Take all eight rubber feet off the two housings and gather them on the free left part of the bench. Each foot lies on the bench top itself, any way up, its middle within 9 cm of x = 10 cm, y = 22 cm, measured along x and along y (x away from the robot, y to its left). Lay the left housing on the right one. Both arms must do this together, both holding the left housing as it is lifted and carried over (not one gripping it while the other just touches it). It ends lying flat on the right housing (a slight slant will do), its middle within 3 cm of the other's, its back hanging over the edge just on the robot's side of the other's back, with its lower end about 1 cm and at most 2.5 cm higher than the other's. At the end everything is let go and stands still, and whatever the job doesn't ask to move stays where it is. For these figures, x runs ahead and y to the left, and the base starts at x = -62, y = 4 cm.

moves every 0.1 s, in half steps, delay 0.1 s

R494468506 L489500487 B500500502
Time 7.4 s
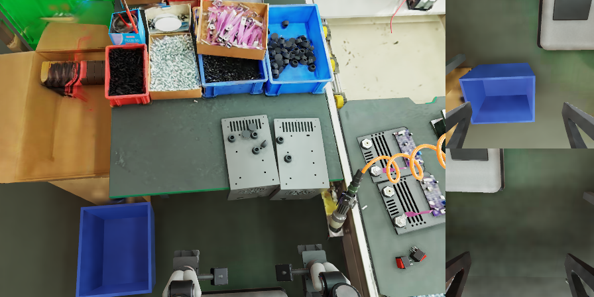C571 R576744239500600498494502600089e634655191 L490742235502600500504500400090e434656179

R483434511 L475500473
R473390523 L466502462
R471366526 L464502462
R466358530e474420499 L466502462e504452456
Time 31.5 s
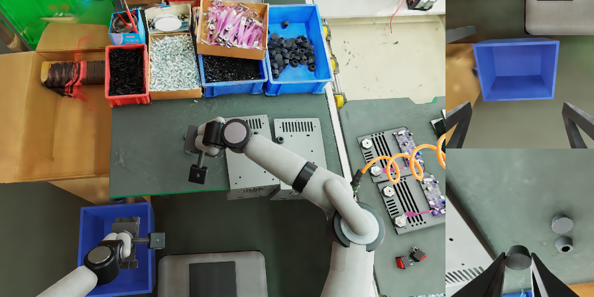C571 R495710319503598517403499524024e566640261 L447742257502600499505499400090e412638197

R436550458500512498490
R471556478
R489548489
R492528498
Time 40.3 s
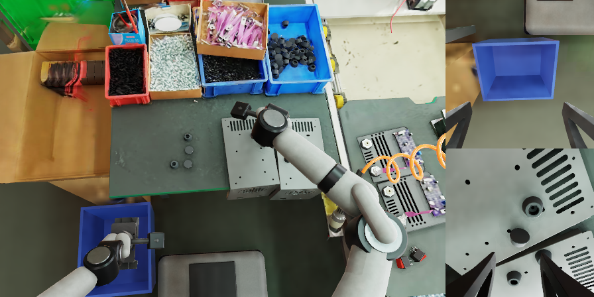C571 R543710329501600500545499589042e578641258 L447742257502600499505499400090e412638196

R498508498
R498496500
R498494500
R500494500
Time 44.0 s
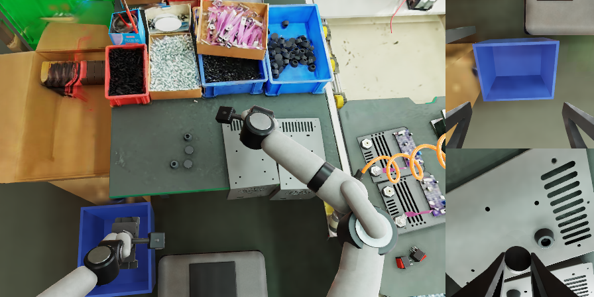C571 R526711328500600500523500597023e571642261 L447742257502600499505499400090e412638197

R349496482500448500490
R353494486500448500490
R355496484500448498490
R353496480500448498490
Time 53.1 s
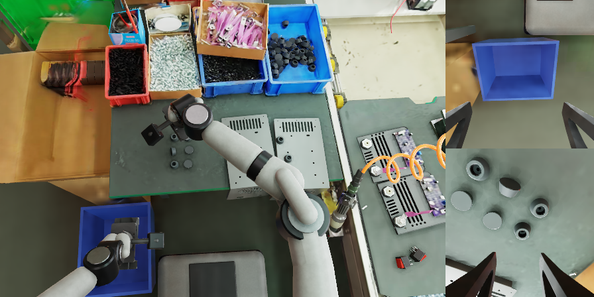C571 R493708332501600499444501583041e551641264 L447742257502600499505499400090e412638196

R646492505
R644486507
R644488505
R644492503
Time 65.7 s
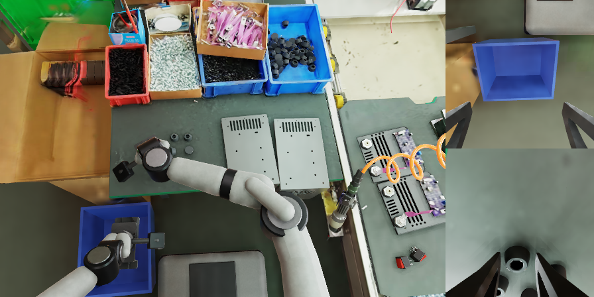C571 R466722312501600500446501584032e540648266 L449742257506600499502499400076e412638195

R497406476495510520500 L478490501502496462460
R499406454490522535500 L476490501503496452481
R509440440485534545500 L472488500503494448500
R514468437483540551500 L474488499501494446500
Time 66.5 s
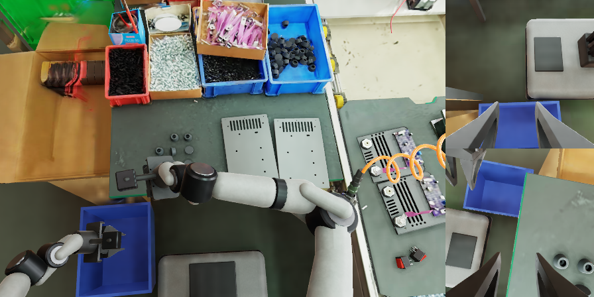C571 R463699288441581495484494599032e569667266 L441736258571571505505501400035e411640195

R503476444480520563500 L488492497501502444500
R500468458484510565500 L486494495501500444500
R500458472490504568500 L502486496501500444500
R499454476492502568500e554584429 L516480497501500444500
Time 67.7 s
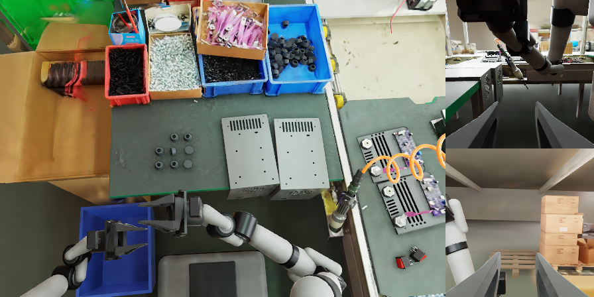C571 R468672269414450493493499600032e582723227 L467710261595469509510503401035e406663209

R625552491490498564500 L586438507503498452500
R631556489488496563500e513516411 L586438509503496452500
R635554488490496564500e510508430 L578442508503496456500
R635554490492498562500 L572448504502498460500e511576517
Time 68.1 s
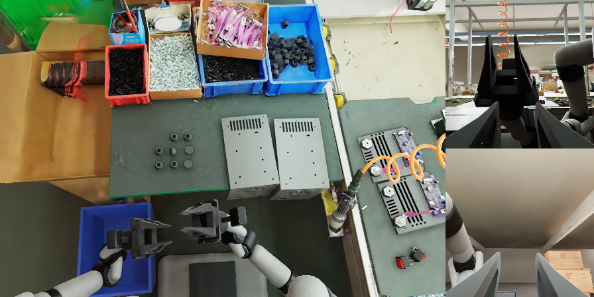C571 R494682267445416494489501599032e583730208 L483698262580441509513502401035e407673213

R633552490492498562500 L552462501502498472500e510562509
R629550491490498562500 L534478500499498480500
R609542492493500552500 L516494499498500492500
R591534493496500542500 L506498500
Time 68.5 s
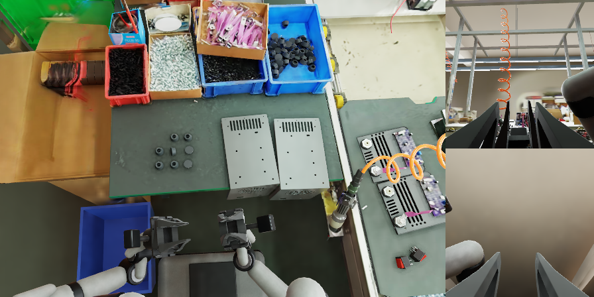C571 R519691265484401499486501599032e581731198 L491692263571430509514501401035e409682215

R562522496496500530500
R540514496497500520500
R520506497499500510500 Le498508492
R510500499e489504485 Le498508492
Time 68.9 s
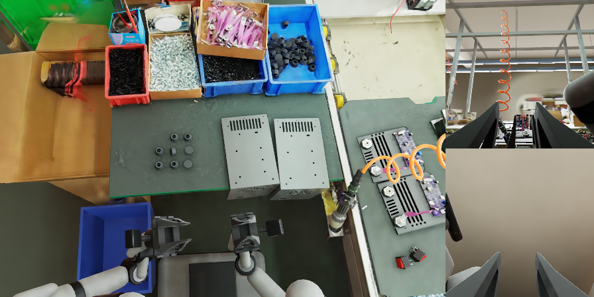C571 R528694264499400501485501599032e579732193 L492692263571430509514501401035e409683215

R506498500e489504487
hold
hold
hold
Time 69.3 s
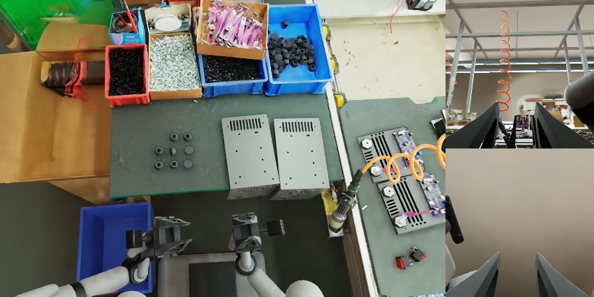C571 R528694264500400500485500599032e578733192 L492692263570429509514501401035e409684215

hold
hold
hold
hold
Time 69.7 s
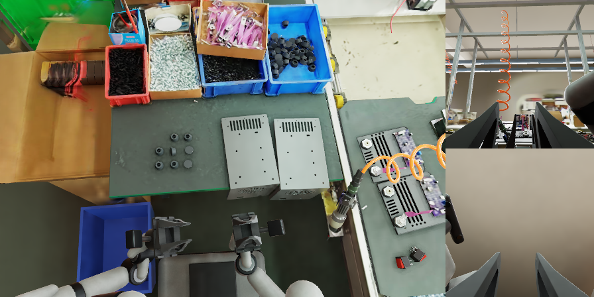C571 R529694264500400500486500599032e578733192 L492692262570429509514501401035e409684215

R500514500e500514498 L500512500e500516500
R500528500e500528498 L500526498e500528500
R500540500e500540498 L500540500e500540500
R500544500e500542500 L500546500e500546500
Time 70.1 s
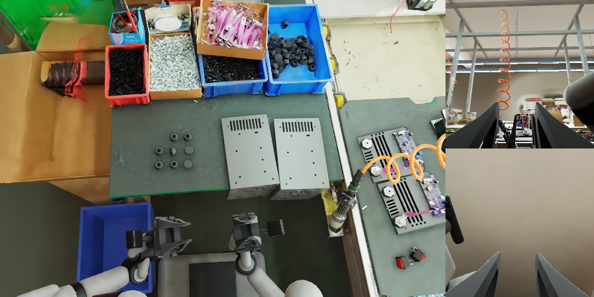C571 R529697264500400500486500599032e578736191 L492695262570429509514501401035e409687215

R498544500e500544500 L500546500e500546500
R498544500e500544500 L500546500e500546500
R498544500e500544500 L500546500e500546502
R498546500e502544500 L500544500e500544502
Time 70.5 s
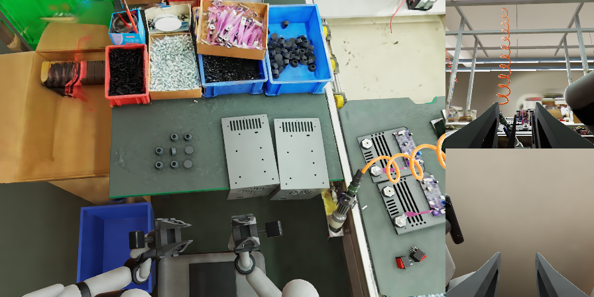C571 R529704264500400500486500599032e578743191 L492702262570429509514501401035e409694215

R498546500e502544500 L500544500e500544502
R500544500e502544500 L500544500e500546502
R500544500e502544500 L500544500e500546502
R500544500e502544500 L500544500e500546502
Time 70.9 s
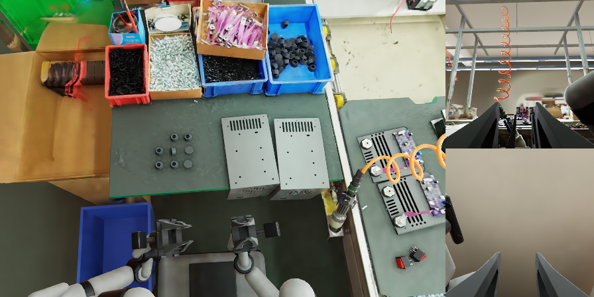C571 R529711264500400500486500599032e578750191 L492709262570429509514500401035e409701215

R500544500e502544500 L500544500e500546502
R498544500e500542500 L500544500e500546502
R498544498e502542500 L500544500e500544502
R500544500e502544500 L500544500e500544502
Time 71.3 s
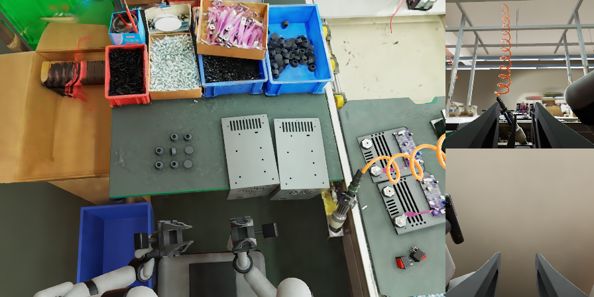C571 R529718264500400500486500599032e578757191 L492716262570429509514500401035e409708215

R500544500e502544500 L500544500e500546502
R498546500e502544500 L500544500e500546502
R498544500e502544500 L500544500e500546502
R500544500e502544500 L500544500e500546502
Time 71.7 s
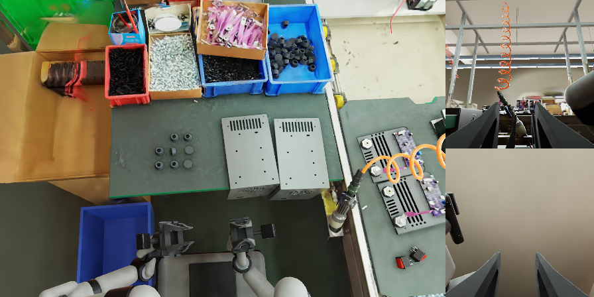C571 R529725264500400500486500599032e578764191 L492723262570429509514500401035e409715215

R500544500e502544500 L500544500e500546502
R500544500e502542500 L500544500e500546502
R498544500e502542500 L500544500e500546502
R498544500e502542500 L500544500e500546502
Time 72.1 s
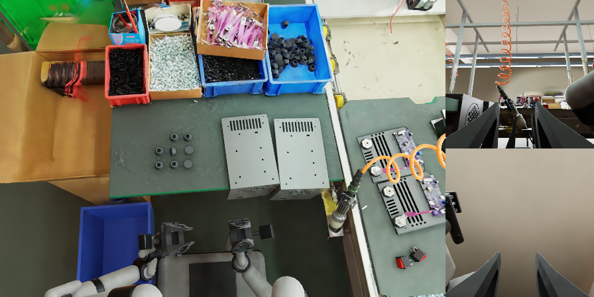C571 R529732264500400500486500599032e578771191 L492730263570429509514500401035e409722215

R500544500e502544500 L500546500e500546502
R500546500e502544500 L500546500e500546500
R500546500e502544500 L500544500e500546500
R500544500e502544500 L500544500e500546500
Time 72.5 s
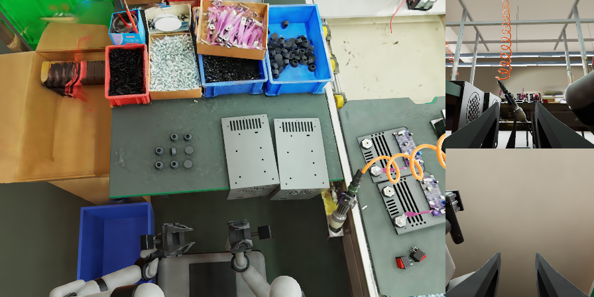C571 R529739264500400500486500599032e578778191 L492737263570429509514500401035e409729215

R500544500e502544500 L500546498e500546502
R498546500e502544500 L500546500e500546502
R498544500e500544500 L500544500e500546502
R500544500e502544500 L500544500e500546502
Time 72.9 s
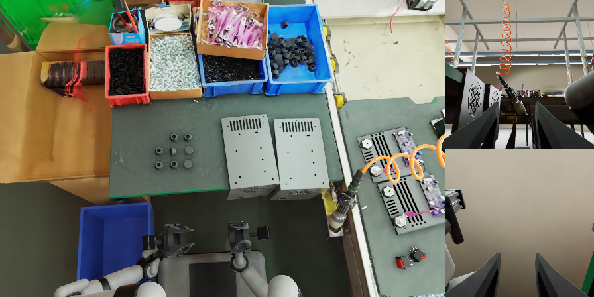C571 R529746264500400500486500599032e578785191 L492744262570429509514500401035e409736215

R500544500e502544500 L500544500e500546502
R500544500e502544500 L500544500e500546500
R500544500e502542500 L500544500e500546500
R498544500e502542500 L500544500e500544502
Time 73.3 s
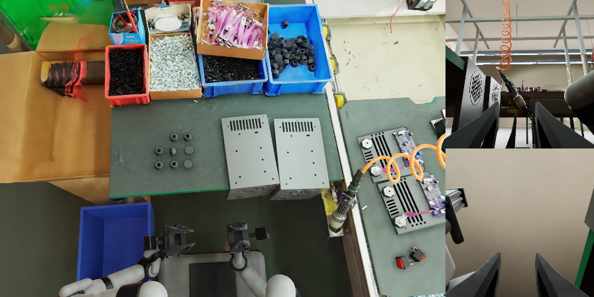C571 R529753264500400500486500599032e578792191 L492751262570429509514501401035e409743215

R500544500e502544500 L500544500e500544502
R500544500e502544500 L500544500e500546502
R500546500e502544500 L500546500e500546500
R500544500e502544500 L500546500e500546500
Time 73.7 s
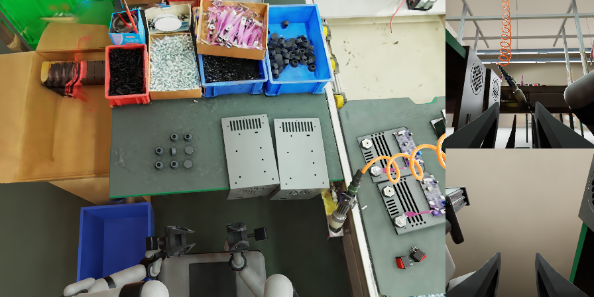C571 R529760264500400500486500599032e578799191 L492758262570430509514501401035e409750215

R498544500e502544500 L500544502e500546502
R498532500e502532500 L500532502e500532502
R500520500e502518500 L498520500e500522500
R500510500e502510500 L498510500e500512500
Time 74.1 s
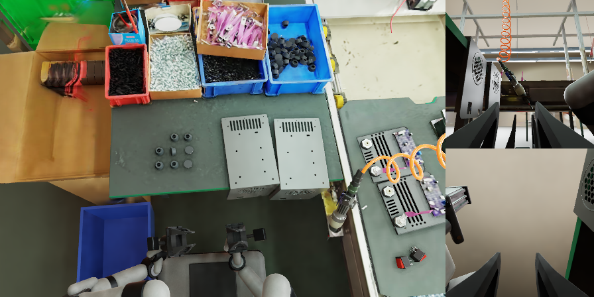C571 R529766264500400500486500599032e578804191 L492764262570430509514501401035e409755214

R500510500e502508500 L500508500e500510502
R500510500e502510500 L500510502e500510502
R500510500e502512500 L500508500e500512502
R500510500e502514500 L498510500e500512502
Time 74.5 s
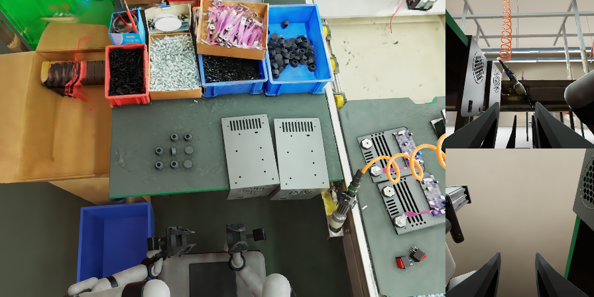C571 R529767264500400500486500599032e578805191 L492765262570430510514500401035e409756214

R500510500e502514500 L500512500e500512502
R500508500e502510500 L500508500e500510502
R500508500e502510500 L500508500e500510502
R500508502e502512500 L500508500e500510502
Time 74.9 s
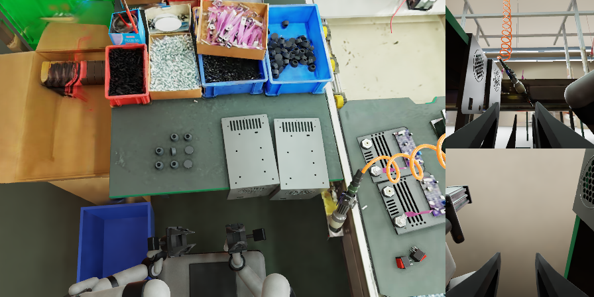C571 R529767264500400500486500599032e578806191 L492766262570430510514500401035e409757214

R500510502e502512500 L500510500e500510502
R500510500e502512500 L500510500e500512502
R500508500e502508500 L500508500e500510500
R500508500e502508500 L498508500e500510500
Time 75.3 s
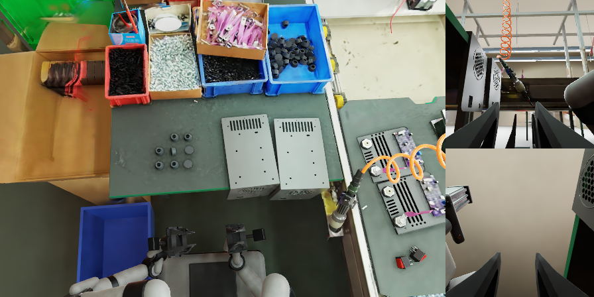C571 R529768264500400500486500599032e578807191 L492767262570430509514500401035e409758214

R500510500e502510500 L500508500e500510502
R500510502e502512500 L500508500e500510502
R500508500e502512500 L500508500e500508502
R500506500e502510500 L500506500e500508502
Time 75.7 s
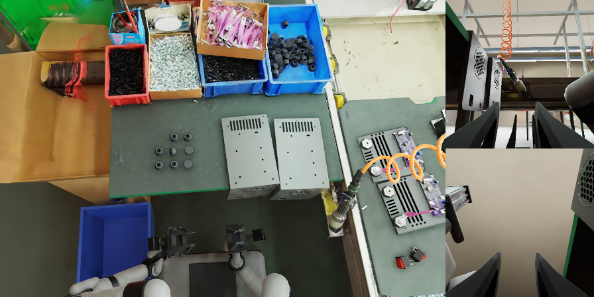C571 R529770264500400500486500599032e578808191 L492768262570430510514500401035e409759214

Re502504500 Le500504502
Re502502500 Le500504502
Re502502500 Le500504502
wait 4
R509502523 L517502523
R519502547 L533502546
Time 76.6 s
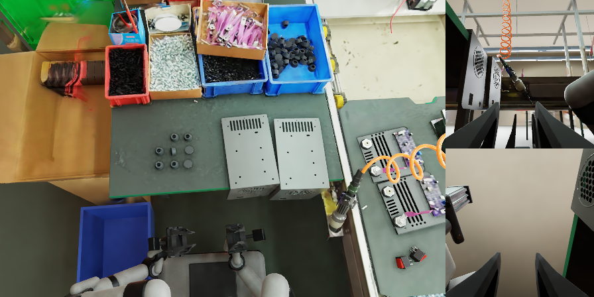C571 R529770265500400500486500599032e578809193 L492768264570430510514500401035e410761217

R530504576 L556502569
R535502590e477516547 L567500582
R537500596e469518548 L573498588e547562555
R539500596 L573498586e553562553
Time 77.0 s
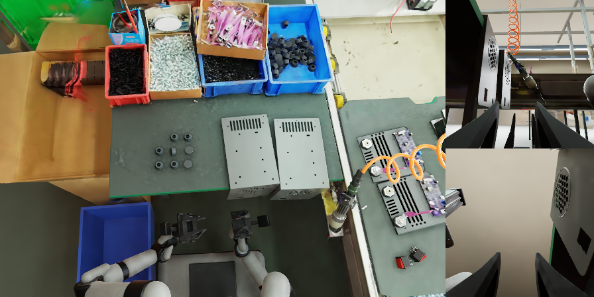C571 R536770282499400500486500599032e576810201 L504768279571430510514500401035e416768225

R533500584500502502500 L566500578
R530498574 L560506566498502498500
R519498551e474508531 L543500549
R514500535e471510516 L528496536
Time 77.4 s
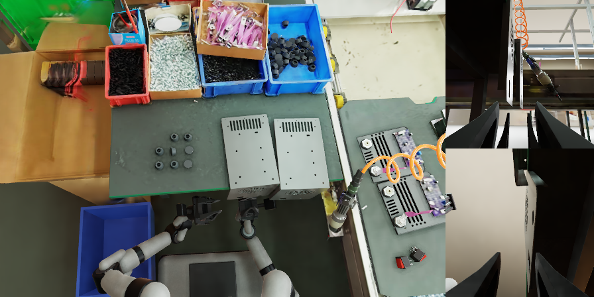C571 R541770296499400500487500599032e573811210 L515768292570429509513501401035e424776233

R505502514 L513502519
R500508506 L503502510
R498504502 L500500506
R498504502 L500502506
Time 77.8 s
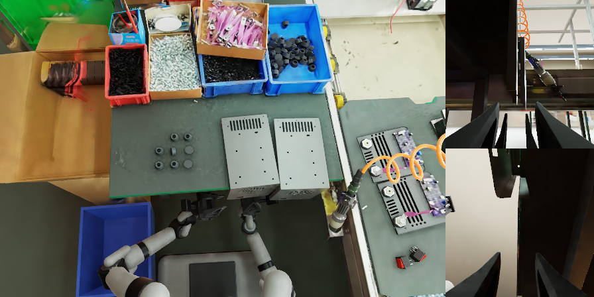C571 R542770298500400500487500599032e571811212 L517768294570429509513501401035e427777235

R500504500 L500502506
R500504500 L500502506
R500504500 L500502504
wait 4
R500482500 L514488503
R500462500 L528472504
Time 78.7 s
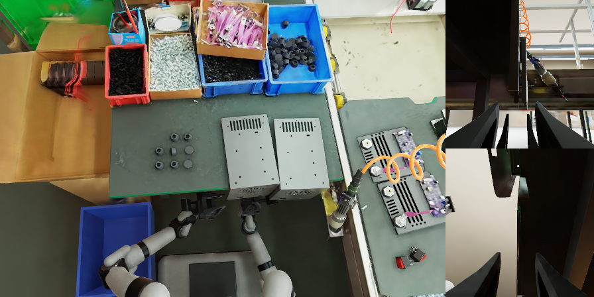C571 R542769298500400501487501599032e571811212 L517768296570429511514499401035e427777236

R500452498 L536466498
R500458498 L534470494
R500478500500502498467e492506496 L522484493502504500465
R500490498502500498467e490506495 L511494491502504500465
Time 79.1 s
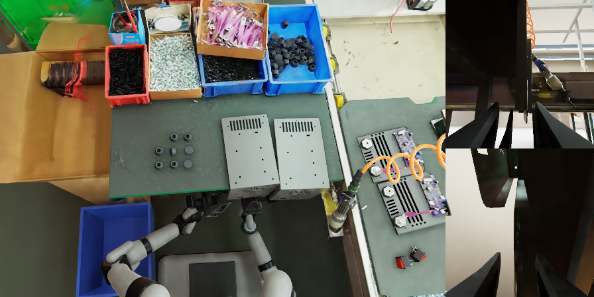C571 R541761298499400500486500599019e571812212 L522762297570429510515500401022e429776239

R504498500500500500481 L505502490502502500479
L502502494
L500502496
hold
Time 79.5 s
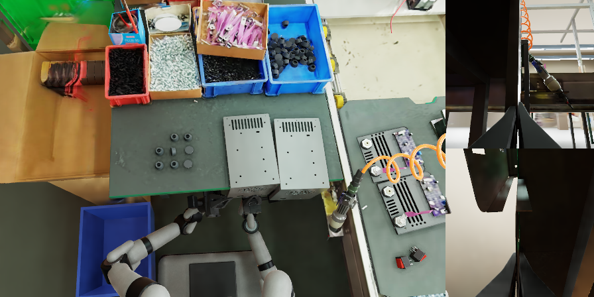C571 R542761298499400500487501599002e570812211 L523762296570429509513501401003e429775239

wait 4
R497486488 L499486490
R495470478 L495470480
R494464464 L496464468
R495468454 L496468458
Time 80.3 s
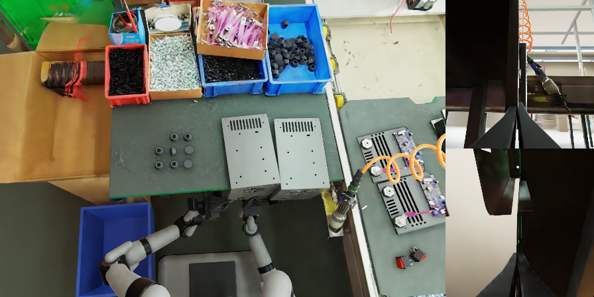C571 R542757295500400502486502599002e571812208 L523758293569429510514499401002e427773238

R494480458 L498480460
R494486468e494506472 L498486470
R495492482e491506485 L497490484
R497496490 L498494494
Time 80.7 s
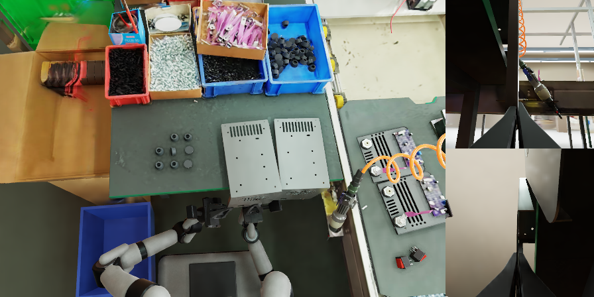C571 R542754289500400502486502599002e571812203 L522755286570429510513499401002e424770237

R496500498
R496498498
R496498498
R496500498
R496500498
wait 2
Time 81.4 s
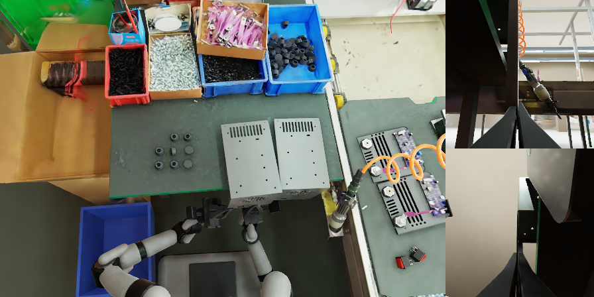C571 R542754289500400502487502599002e571812202 L522755286570429510513499401002e425770237

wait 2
R530500500502506500498 L530500504500506500499
R560500499502510500498 L560500505500510500499
R588500499500514502498 L588498507500514498499
R594500498500514502498 L598498506500516498499
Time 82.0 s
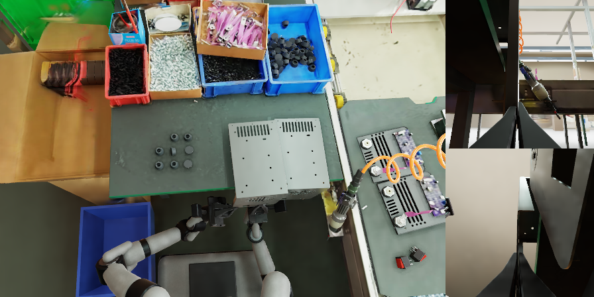C571 R550753289498400500492500600002e573812201 L531754287570429506508500400002e430772241

R598502500498514502498 L600500508500516500499
R596502500500514502498 L598498508500516498499
R578504499500510504498e501502488 L580500505500512498499e567536520
R562510500500506504498e492506492 L562506504500508498499
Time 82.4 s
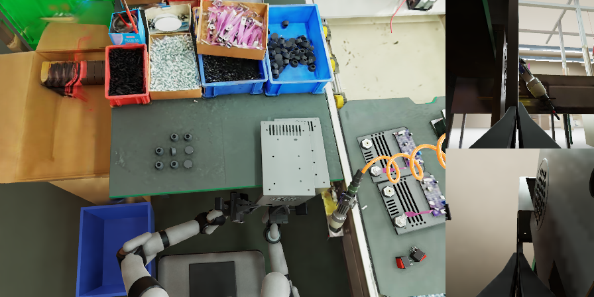C571 R569752289498400500502500600002e577811198 L549754289571430498498501400002e442778247

R546514501 L546512501
R540516500 L542512500
R524510499 L524506497
R512506499 L512502497
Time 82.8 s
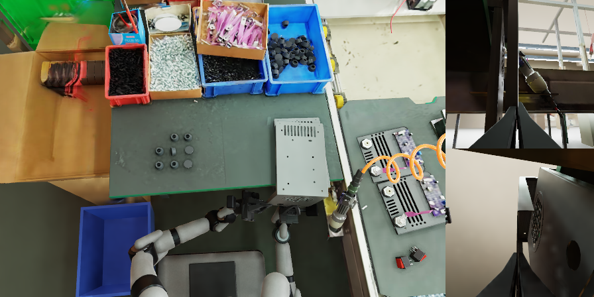C571 R576755289499400501503500600002e577811198 L556756290571430497497501400002e449781249

R504502498 L504502498
R504502498 L504502498
R504502500 L504502498
R504502500 L504502498
R504502498 L502500496
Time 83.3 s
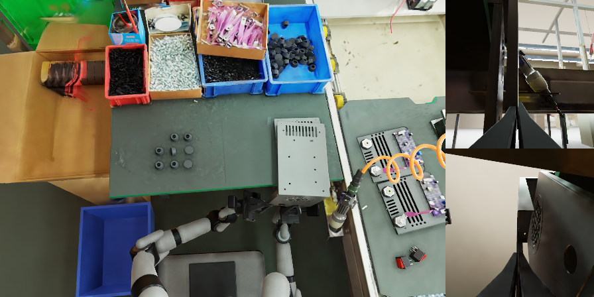C571 R576755289499400501503501600002e577811198 L557756290571429497497501400002e450781249

hold
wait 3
R504506502 L504506502
R506510506 L508510506
R508516508 L510512507
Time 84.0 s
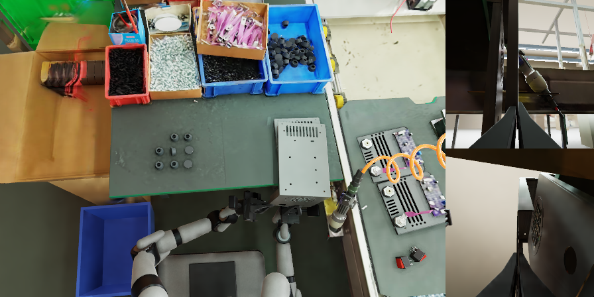C571 R577756289500400501503501600002e577811198 L557757290571429497497500400002e451782249

R508514508 L508510506
R504512504e482510505 L504510504
R502512502e476512505 L500510502
R498510502 L500506500
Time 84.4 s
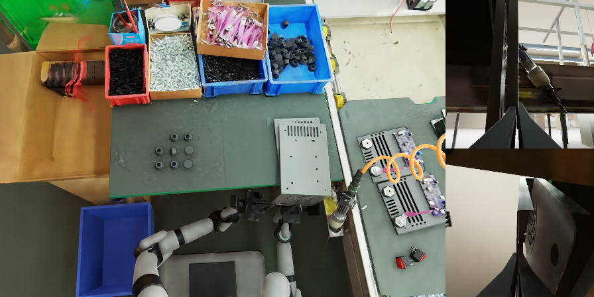C571 R578758290501400500503501600002e576811198 L559759291571429497496501400002e453783249

R498506502
R498506502
R498506502
R498506502
R498506502
R498506502
R498506502
R498506502
R498506502
R498506502
R498504502
R498504502
R498504502
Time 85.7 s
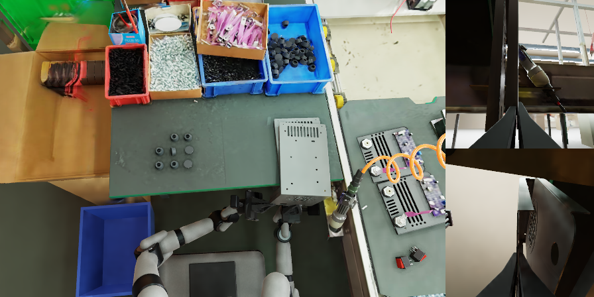C571 R578758290500400500503500600002e575812199 L558759291570429497497501400002e453783249

R498504502
R498504500
R498504502
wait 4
R500504500500500500514 L500502500500500502514
R500504500500500500507 L500502500500500502507
R502504502500502502505 L500506502500500502505
R506502502 L500504500
R506502500
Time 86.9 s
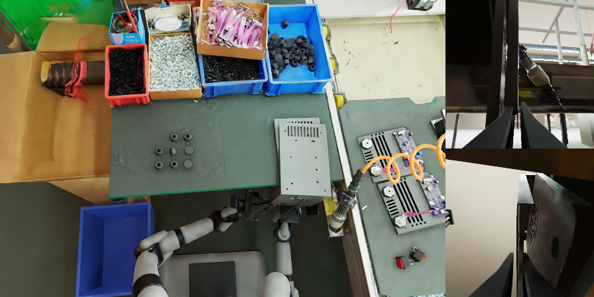C571 R577758290500400500502500600008e574812199 L559759291571429497496501400007e453783249

R506500500
R504500500
hold
hold
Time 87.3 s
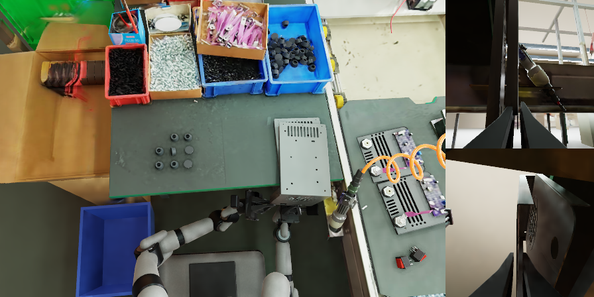C571 R577758290500400500503500600008e574812199 L559759291571429497496501400007e453783249

R502522500 L484518501
R500546500 L468534502
R498562500 L456544503
R496560500 L452546505
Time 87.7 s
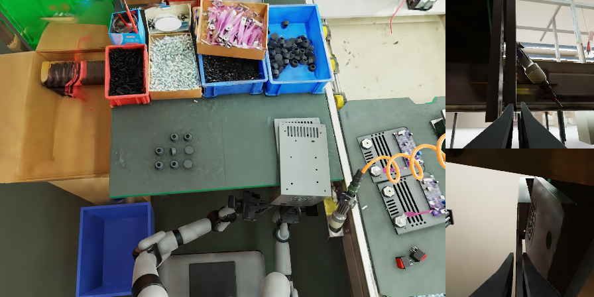C571 R578765290501400500504500600008e573812198 L555763290571430495495502400007e451784247

R497550484e473510488 L461542490
R498544470e467512474 L469538474
R501530444 L485528447
R502520428 L498518424
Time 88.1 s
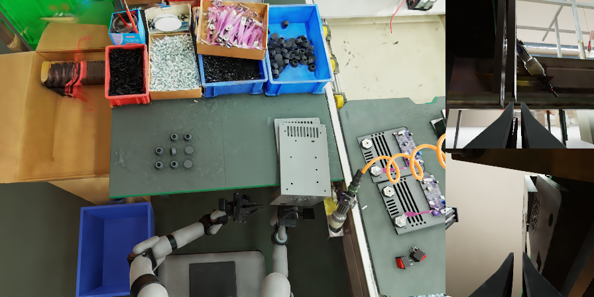C571 R578773285501400500504500600008e569813195 L549769286571430496496502400007e446786244

R500512436498498498532 L502510438498498498534
R501514454498498498532e474502456 L498510460498498500534
R499508478500496500520e477504481 L497506480498498500522
R499502490 L497504490500500500505e497512488
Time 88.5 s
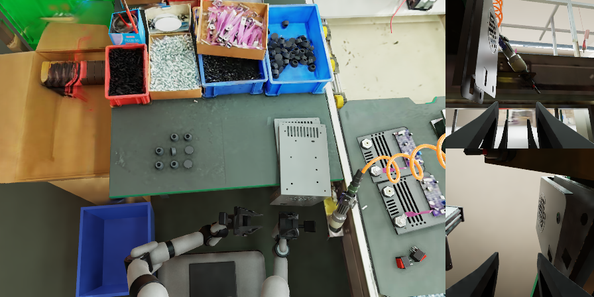C571 R579775276500400501504501600038e567813186 L550771277571430497496501400040e444787241

R496500498 L496502498e499512490
R496500498 L496504500
R496502498 L498504496
R496502498 L498504496
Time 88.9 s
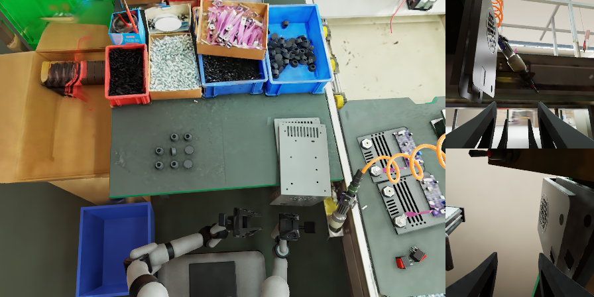C571 R579775276501400500503500600038e566813186 L549771277571430497497500400040e444788240

R496502498 L498504496
L500502498
hold
hold
